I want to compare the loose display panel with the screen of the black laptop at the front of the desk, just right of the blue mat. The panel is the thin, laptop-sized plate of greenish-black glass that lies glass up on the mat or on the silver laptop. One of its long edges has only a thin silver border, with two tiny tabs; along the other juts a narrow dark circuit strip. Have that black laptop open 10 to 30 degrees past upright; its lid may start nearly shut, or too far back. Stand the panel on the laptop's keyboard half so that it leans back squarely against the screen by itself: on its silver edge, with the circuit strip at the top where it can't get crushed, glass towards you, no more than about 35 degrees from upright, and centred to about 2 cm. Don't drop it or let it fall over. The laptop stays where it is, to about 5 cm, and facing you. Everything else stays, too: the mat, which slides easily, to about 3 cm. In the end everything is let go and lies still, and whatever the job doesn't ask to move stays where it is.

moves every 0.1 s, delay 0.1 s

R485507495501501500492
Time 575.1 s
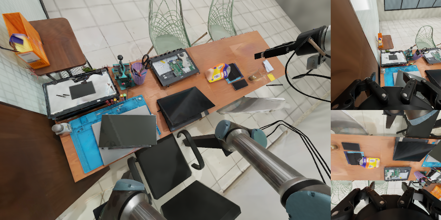C570 R625578344476588540412497453087 L428565247477583551593503536087

R470514490502502501492
R450523483504503501480
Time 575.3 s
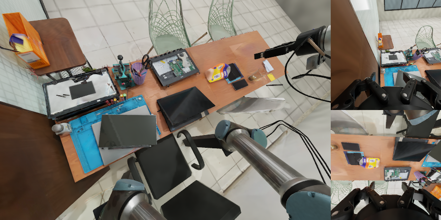C570 R623579343476588541412497453087 L428565247477583551593503536087

R436529478505503502480
R426534475506504502476
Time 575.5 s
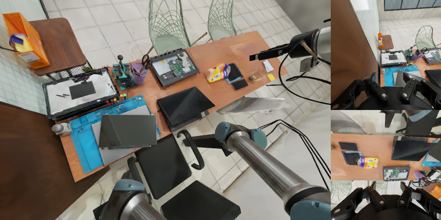C570 R618581342476588542411498454080 L428565247477583551593503536087

R420536472506504502477
R417538471506504502476
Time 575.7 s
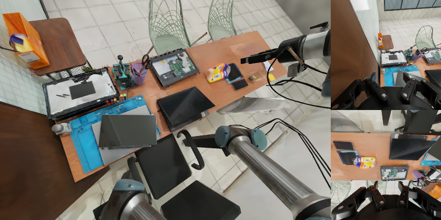C570 R607586338476586545410498455067 L428565247477583551593503536087

R415538470506504502477
R415539470507504502476
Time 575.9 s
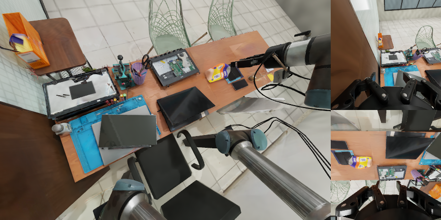C570 R597591335476585547410499457056 L428565247477583551593503536087

R414539470507505502477
R414539469507505503476
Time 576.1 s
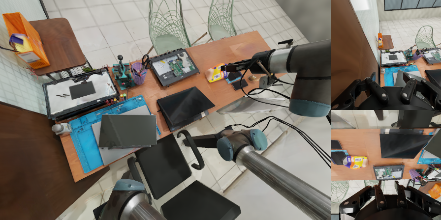C570 R590594333477584549409499458045 L428565247477583551593503536087

R414539469507505503478
R415540468507504503476
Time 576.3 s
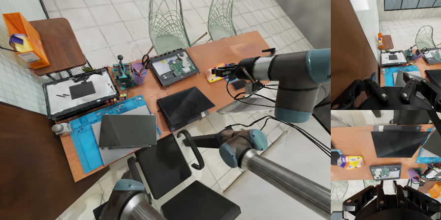C570 R580599329477582552408500460034 L428565247477583551593503536087

R416540467507504503477
R426545459506504502479
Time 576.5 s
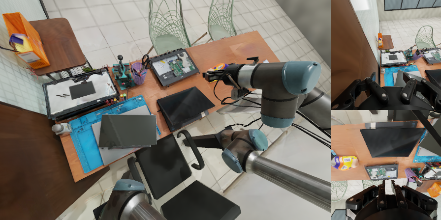C570 R569604326477581555408500462022 L428565247477583551593503536087

R435549451506504502480
R458552440506504502488
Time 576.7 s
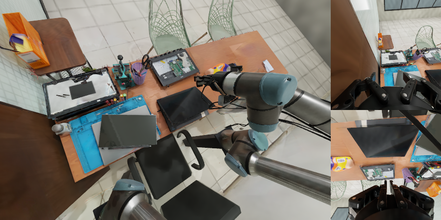C570 R558610320478579558407500464010 L428565247477583551593503536087

R479554432505504502490
R500554427505503502500
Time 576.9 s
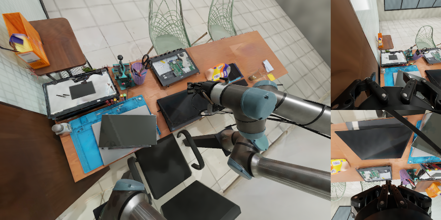C570 R552617313478577560406500465002 L428565247477583551593503536087

R516553425504503502500
R526552424504502501500
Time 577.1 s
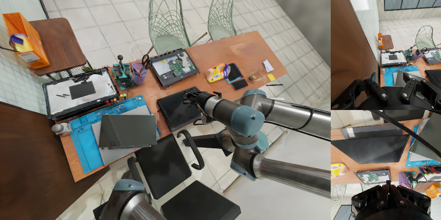C570 R553623304478576561406500466000 L428565247477583551593503536087

R531552424503502501500
R533551425503502501500
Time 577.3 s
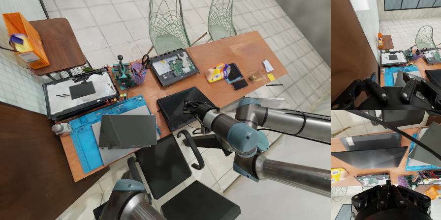C570 R555628297479575562406500467000 L428565247477583551593503536087

R534551426503502501500
R530551437503502501500
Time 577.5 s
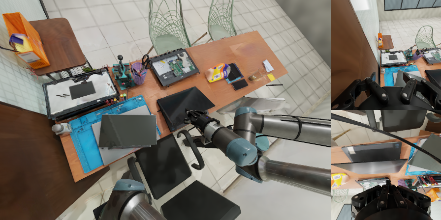C570 R559634288479574563405501468000 L428565247477583551593503536087

R526552447
R519551462
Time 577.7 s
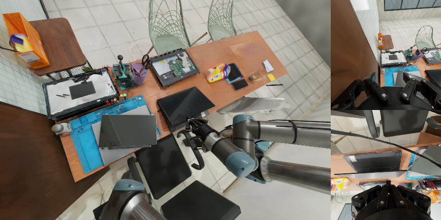C570 R562640280479574564405501469000 L428565247477583551593503536087

R513550474
R506541490
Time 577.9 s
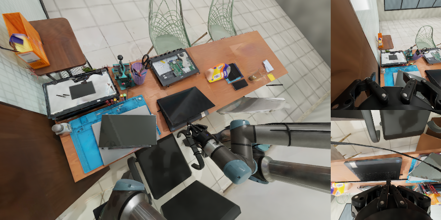C570 R565647274479573565405501469000 L428565247477583551593503536087

R500533502
R496525511
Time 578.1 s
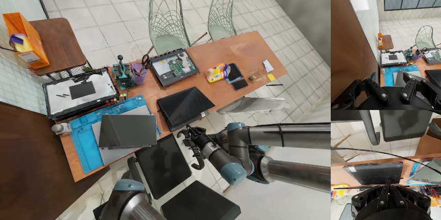C570 R566652273479573565405501469000 L428565247477583551593503536087

R493519517
R491516521
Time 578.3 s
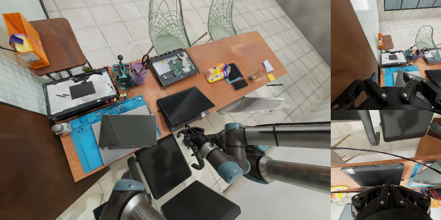C570 R565656274479573566405501469000 L428565247477583551593503536087

R490514522
R489509524
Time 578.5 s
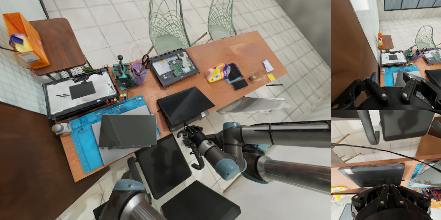C570 R564658277479573566405501469000 L428565247477583551593503536087

R489504525
R489491523499500500500
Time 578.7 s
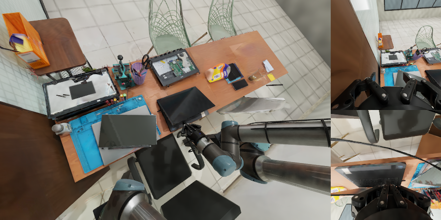C570 R563659279479573566405501469000 L428565247477583551593503536087

R490478522498499500500
R490466521497499500500
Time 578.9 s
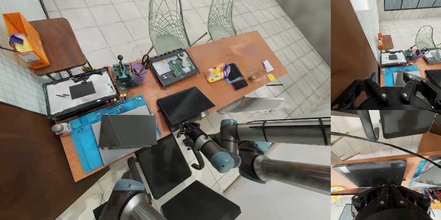C570 R562658281479573565405501469000 L428565247477583551593503536087

R490457522496498499500
R487450528495498499500
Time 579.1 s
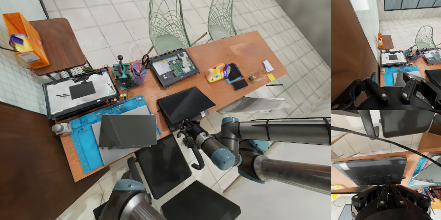C570 R561654284479574564405501469000 L428565247477583551593503536087

R484446534494498498500
R481446541494497498500
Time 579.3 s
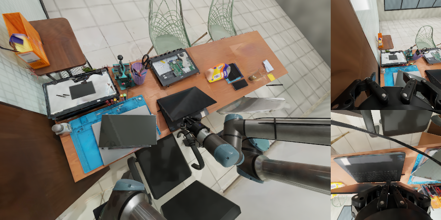C570 R559648288479576562405501468000 L428565247477583551593503536087

R479446547493497498500
R477450553493497498500
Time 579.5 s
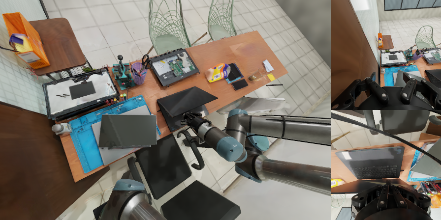C570 R557642293479578560406501467000 L428565247477583551593503536087

R475454557493497498500
R474460561495497498500
